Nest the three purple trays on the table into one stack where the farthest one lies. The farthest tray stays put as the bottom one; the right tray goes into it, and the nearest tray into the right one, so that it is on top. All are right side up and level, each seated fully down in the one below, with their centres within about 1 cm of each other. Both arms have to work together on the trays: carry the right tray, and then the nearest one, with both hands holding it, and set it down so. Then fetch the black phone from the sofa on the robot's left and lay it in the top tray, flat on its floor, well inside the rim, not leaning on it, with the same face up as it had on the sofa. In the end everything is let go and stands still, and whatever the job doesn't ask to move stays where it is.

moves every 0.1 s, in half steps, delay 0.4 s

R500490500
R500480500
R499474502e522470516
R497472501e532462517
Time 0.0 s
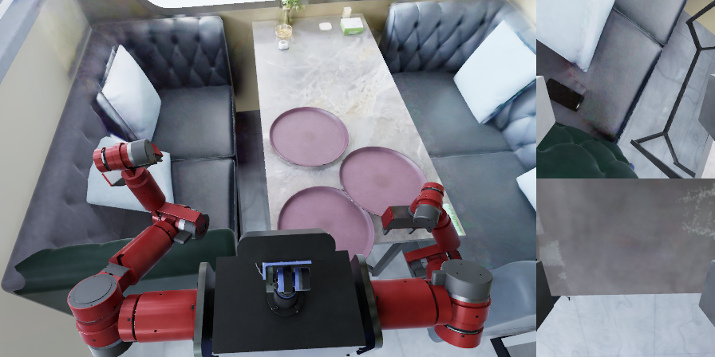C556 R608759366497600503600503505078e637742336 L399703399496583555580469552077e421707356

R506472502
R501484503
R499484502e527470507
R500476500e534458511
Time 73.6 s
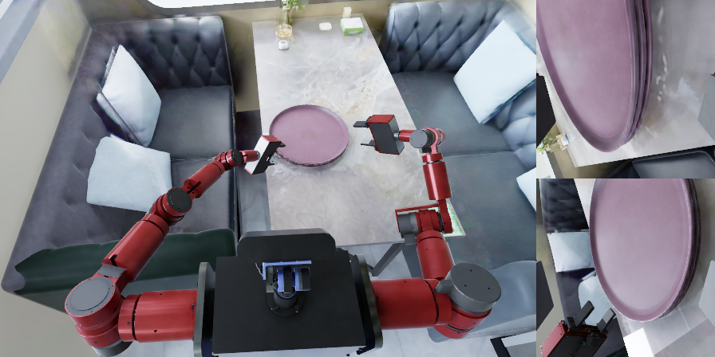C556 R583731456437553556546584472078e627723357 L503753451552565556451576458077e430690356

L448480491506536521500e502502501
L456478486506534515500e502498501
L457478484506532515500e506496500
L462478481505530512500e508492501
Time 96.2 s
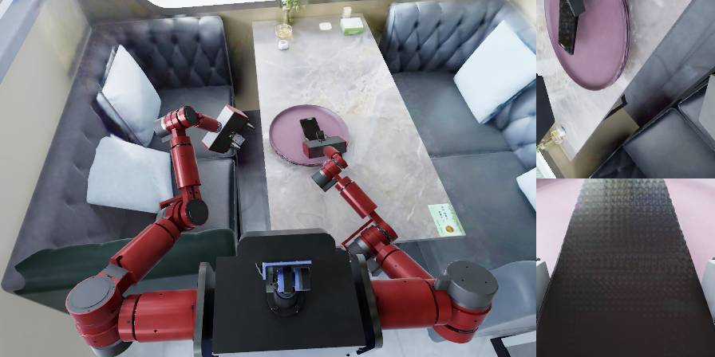C556 R544752468483555582598500521074e585732351 L474711437547578542439562451078e442693351

R500504500
R500508500
R500514500
R500516500
R500518500
R500520500
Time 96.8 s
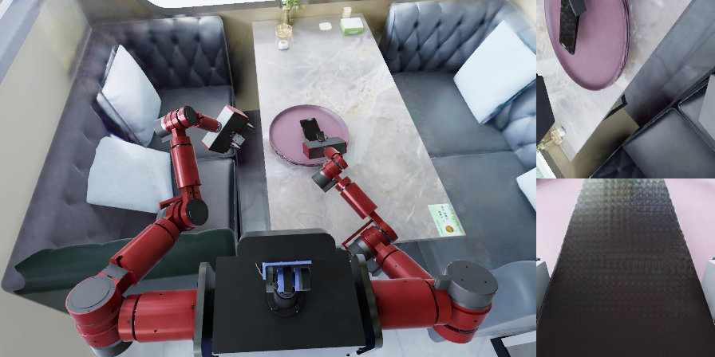C556 R544753468483555582598500521074e585732351 L474711437547578542439562451078e442693351

R500512500
hold
R500500500500502500514
R500500500500502500505
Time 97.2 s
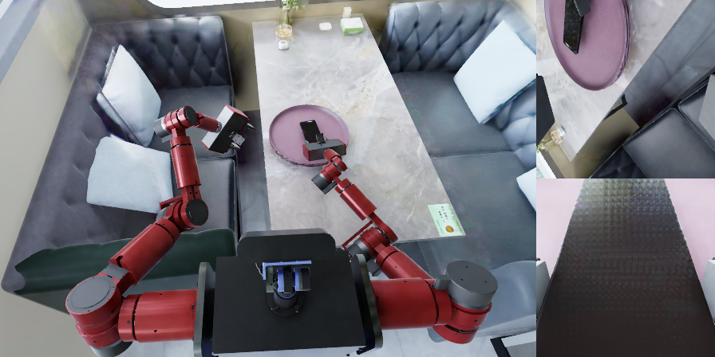C556 R545756468483555582598500521074e585733350 L474711437547578542439562451078e442693351

hold
hold
hold
hold
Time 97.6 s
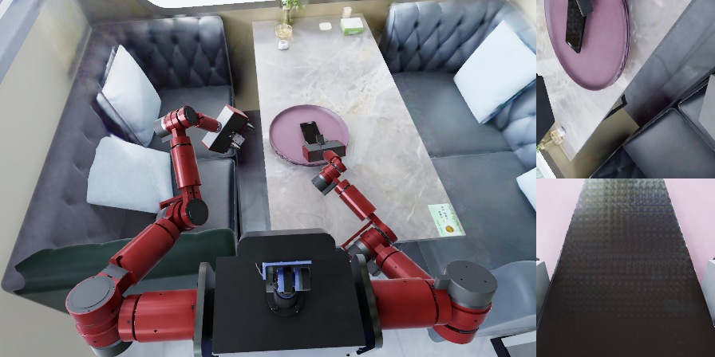C556 R545758468483555582598500520078e584733350 L474711437547578542439562451078e442693351

hold
R501490498
R502480494
R501476492
R501474492
R502474492
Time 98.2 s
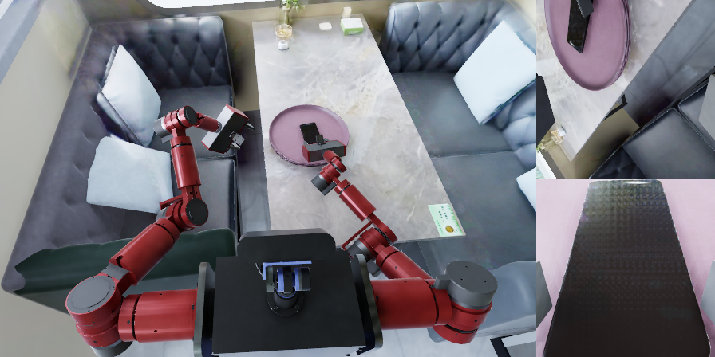C556 R545757468483555582598500520079e584733350 L474711437547578542439562451078e442693351

R501482496
R501482496
R502476492
R502472492
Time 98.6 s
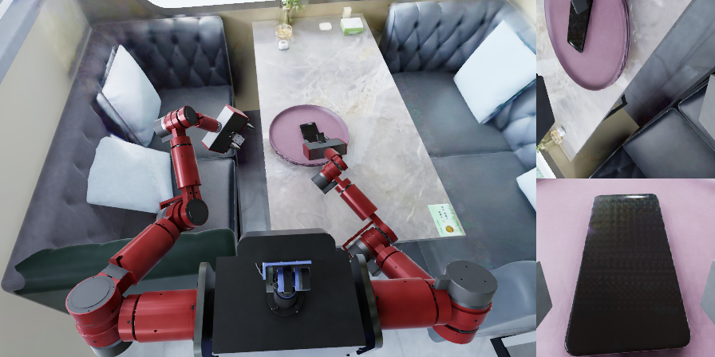C556 R545752466484555582598500520079e585733350 L474711436547578542439562451078e442693351

R502482494e513496506
R501482496e513496506
R504476495
R501472492
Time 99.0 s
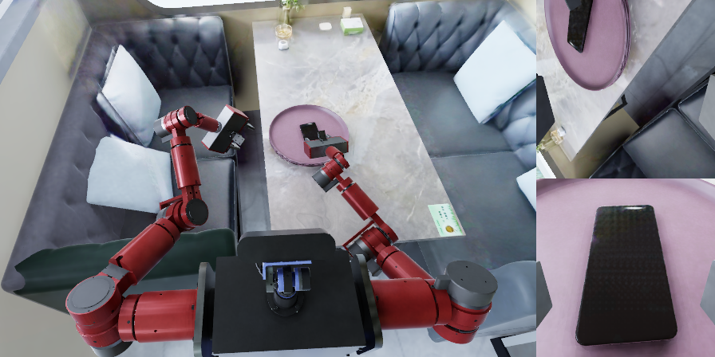C556 R545748465484555582598500520079e585733350 L474711436547578542439562451078e442693351

R502482494
R501494498
hold
hold
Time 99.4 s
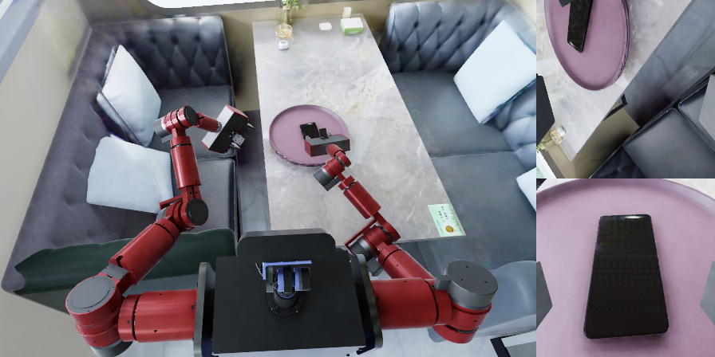C556 R545743463484555582598500520079e587732351 L474711436547578542439562451078e442693351

hold
hold
hold
hold
